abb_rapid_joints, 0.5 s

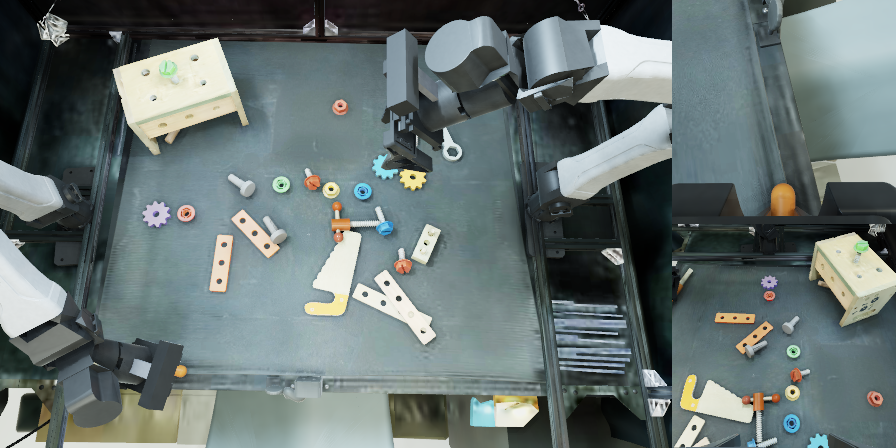R joints 1 74 81 -49 1 -1, 18 -123 261, 5 74 -67, 100 -5 2, 73. L joints -66 100 54 -19 -25 -42, -290 251 13, -14 -56 -82, -97 25 0, 16. Camera -300 -29 862, 31 -2 -95, -2 -100 1
T_ROB_R: MoveAbsJ [0.9,74.3,80.6,-48.8,1.0,-0.6], vmax, fine, tool0;
T_ROB_R: g_MoveTo 73.1;
T_ROB_L: MoveAbsJ [-65.6,99.9,54.5,-19.3,-25.3,-41.8], vmax, fine, tool0;
T_ROB_L: g_MoveTo 16.5;

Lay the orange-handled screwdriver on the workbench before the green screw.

T_ROB_L: MoveAbsJ [-57.7,85.3,57.5,-35.3,-22.5,-36.0], vmax, fine, tool0;
T_ROB_L: g_MoveTo 0.0;
